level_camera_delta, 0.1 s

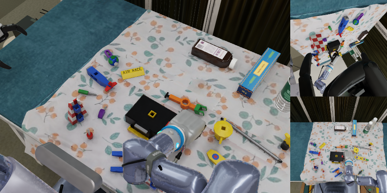R 91 804 424, -39 88 28, 61 2 79, 22, tips -36 72 128, -36 117 134, -33 84 80, -50 84 71, -68 90 65. L -374 634 611, 79 61 0, 35 -46 82, 99, tips 45 33 128, 48 147 139, 39 83 80, 54 84 68, 70 91 59. Camera 822, 0 82 57, 100 0 0

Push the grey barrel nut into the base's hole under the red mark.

R505487497500500500509 L542528472484518503498
